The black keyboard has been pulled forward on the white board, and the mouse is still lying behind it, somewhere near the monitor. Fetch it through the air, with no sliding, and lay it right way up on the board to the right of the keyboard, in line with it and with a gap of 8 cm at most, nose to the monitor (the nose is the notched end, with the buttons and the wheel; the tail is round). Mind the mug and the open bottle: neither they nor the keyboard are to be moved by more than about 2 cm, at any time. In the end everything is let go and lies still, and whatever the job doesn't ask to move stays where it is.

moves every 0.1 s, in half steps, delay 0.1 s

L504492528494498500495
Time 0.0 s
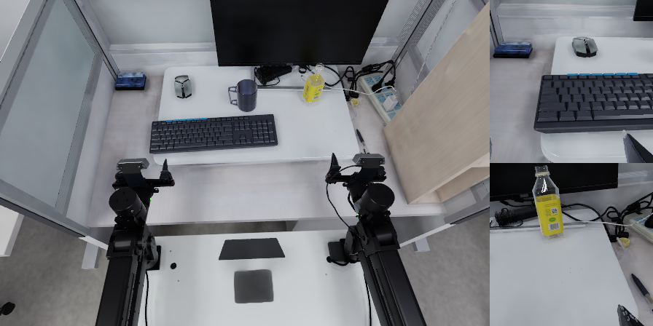C562 R577675350492514599599512506087 L431679346499518598600496502088

L507486556487498502495
L506468558496496502500
L504460562500496500500
L506470569493496499500
L507474576490496499500
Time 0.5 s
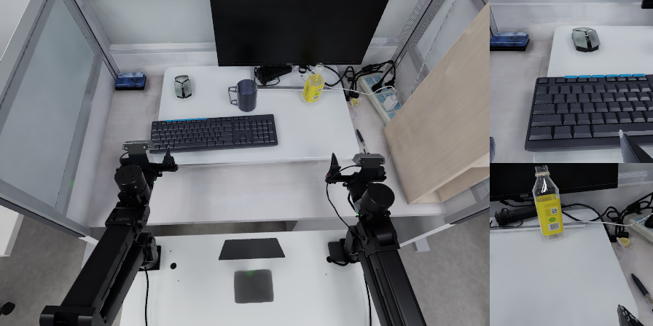C562 R577675350492514599599512506087 L433677359497531595600498504083

L504480548
L505486547493496499500
L507488562489496500500
L509488575484494499500
L504494545490496499500
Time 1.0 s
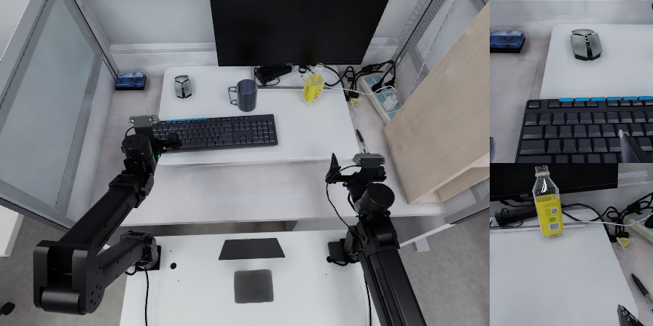C562 R577675350492514599599512506087 L435674374495540591600498506083

L505498544490496499500
L507502559487496499500
L509498575484496499500
L505500544490496499500
L504504542489496500500
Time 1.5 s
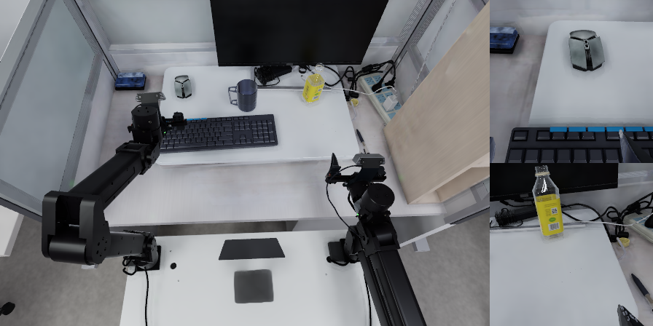C562 R577675350492514599599512506087 L437674387493549587600499509083

L506508558484496499500
L509508572483496498500
L505506541487496499500
L505510541489496500500
L506510558486494500500
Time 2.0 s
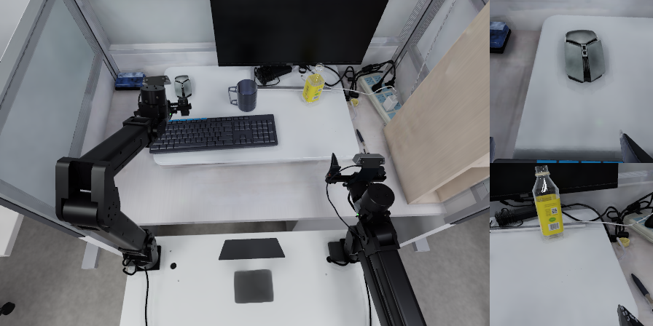C562 R577675350492514599599512506087 L439676399491557582599499511083

L509514569483494498500
L504510540489496497500
L504514537487496499500
L506516555484496499500
L507520562484496499500
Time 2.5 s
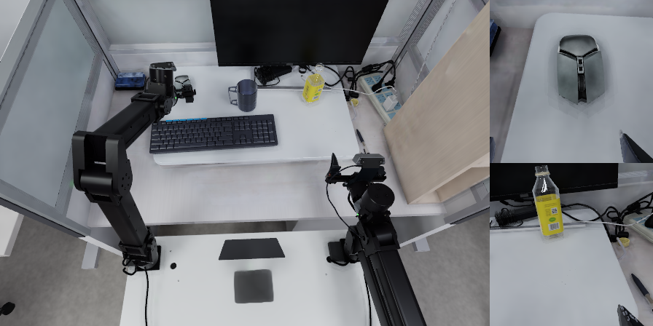C562 R577675350492514599599512506087 L441679415490566574599500514083

L504516537487496499500
L504512528490496499500
L504510531492498500500
L504512528492498500500
L502512521492498500500
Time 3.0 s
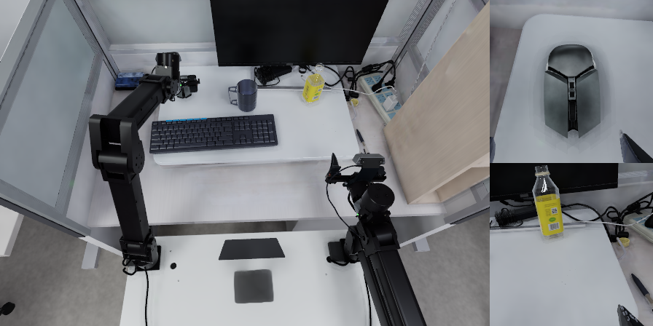C562 R577675350492514599599512506087 L442683424489571569599500515083

L500506517494498500500
L500504514496498499500
L500504511
L502502513496498499500
L502502513
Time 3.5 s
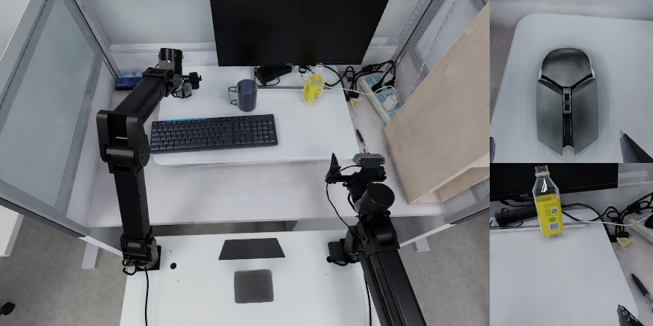C562 R577675350492514599599512506087 L442685429489574566599501516083

L502502510496498499500
L502502504
hold
hold
hold
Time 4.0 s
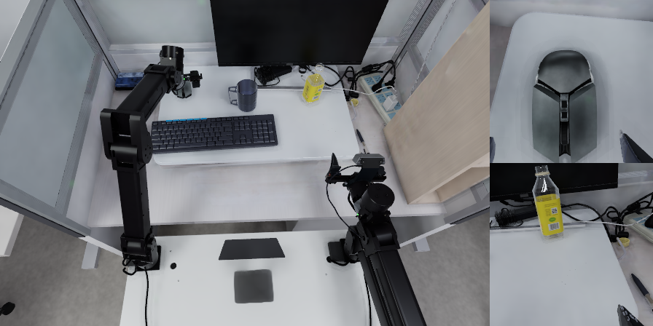C562 R577675350492514599599512506087 L443686430488576565599501517083

L500496500
hold
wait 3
L498518523
L495540545
L497546544
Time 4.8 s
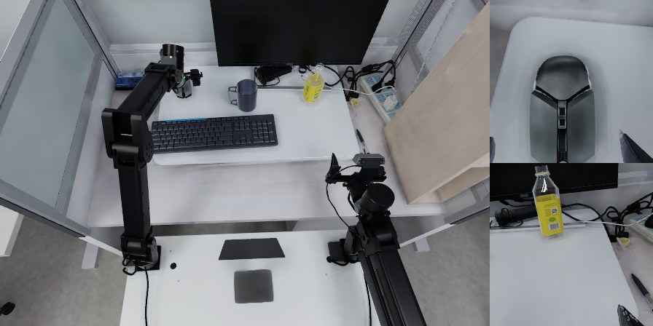C562 R577675350492514599599512506087 L443689434488575565598500517083

L494552538
L497548538
L497550535501500501500
L498530520501500501465
L497504509503500500465
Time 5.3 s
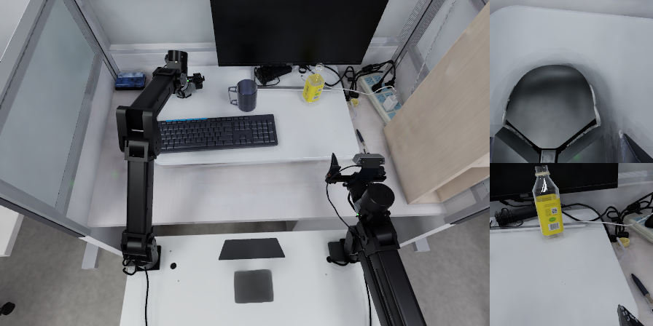C562 R577675350492514599599512506087 L442701441488576563598501518076

L500494506503500500479
L499494504503500500489
L499494504503500500489
L499494504503500500489
L501478501
L503464497
L510444487503502500490
L518426478506504500490
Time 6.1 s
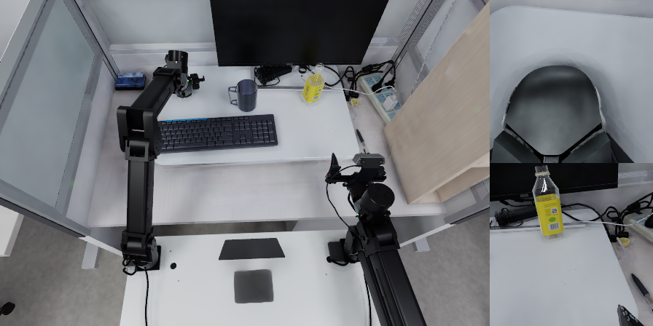C562 R577675350492514599599512506087 L442699441487576563598501518060

L515444484506502500490
L510476493
L501500496
L497500497
L497500497
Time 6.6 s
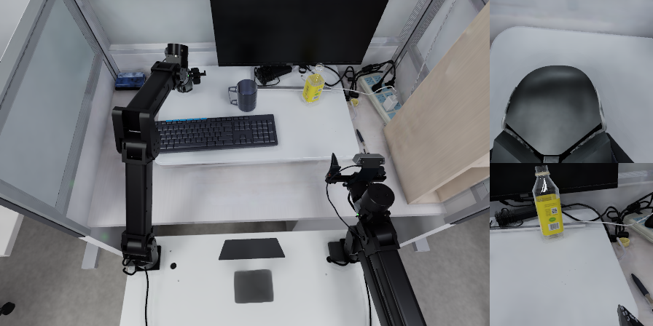C562 R577675350492514599599512506087 L445691439489575566599500517060

L497500497
hold
L497496500
L500496500
hold
L500496500
L500496500
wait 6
L512478484501502501490
L526458467504504501490
L532450467506504500490
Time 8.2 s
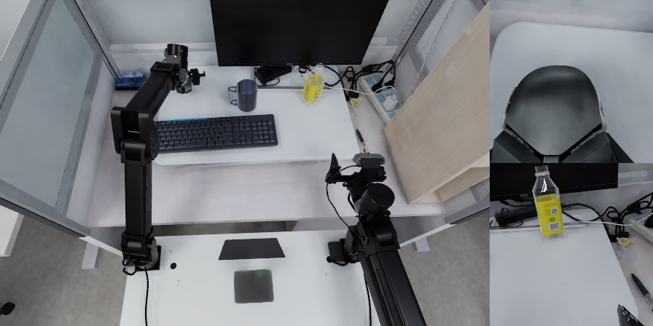C562 R577675350492514599599512506087 L445688435488575565599501517060

L542452468507506498490
L540462461506506500490
L541460457506506503490
L533468471507504501490
L536472471506504500490
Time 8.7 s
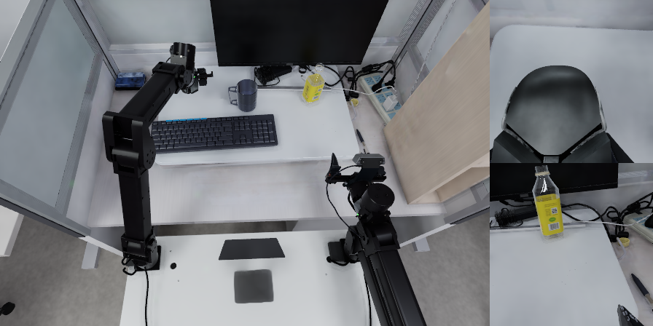C562 R577675350492514599599512506087 L455676426492571570599501511060

L542476462504504501490
L548470455504506501490
L542476468506504500490
L540482469504504498490
L543486464503504500490
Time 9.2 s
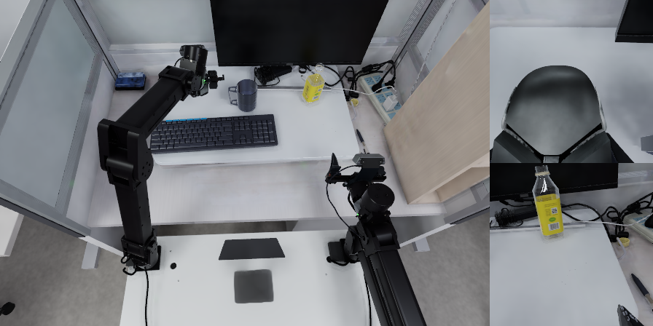C562 R577675350492514599599512506087 L464671417494569572600501508060

L556480456504506501490
L544484468
L543492469501504501490
L547498465501504501490
L563496457501506501490
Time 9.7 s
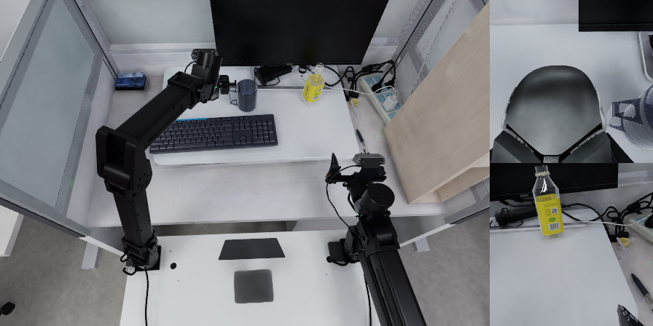C562 R577675350492514599599512506087 L476666408497567574600501503060

L547496471
L545502473500504500490
L552508472499504501490
L567508464499506501490
L552508475
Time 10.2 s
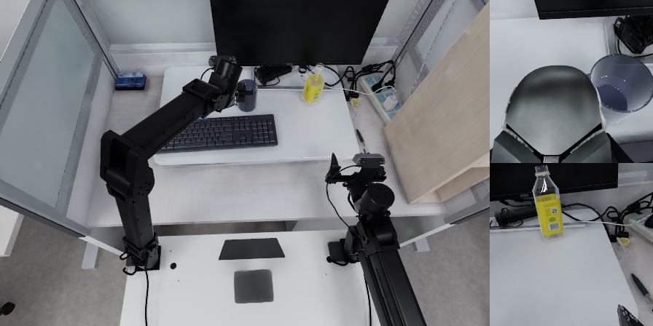C562 R577675350492514599599512506087 L488665401501566575600501498060

L548514482499502501490
L555522483497502503490
L573526476496506502490
L555522480496506502490
L549524486496504502490
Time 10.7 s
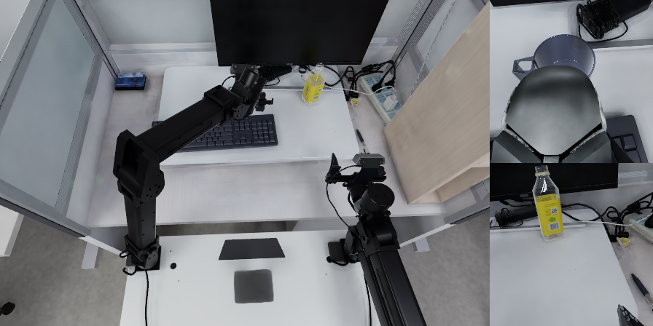C562 R577675350492514599599512506087 L505668394506567574600500492060

L555528489497502503490
L569536483494504503490
L553532485494504503490
L546532489494504503490
L552536492496504504490
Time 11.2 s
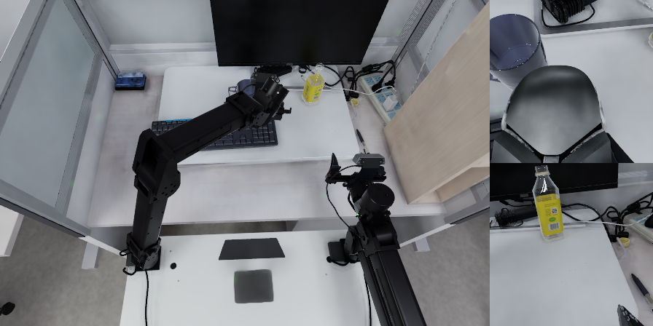C562 R577675350492514599599512506087 L517672391508569572599500488060

L566546489494504503490
L551538487494504503490
L544540492494502503490
L551544496494502503490
L559556493494504503490
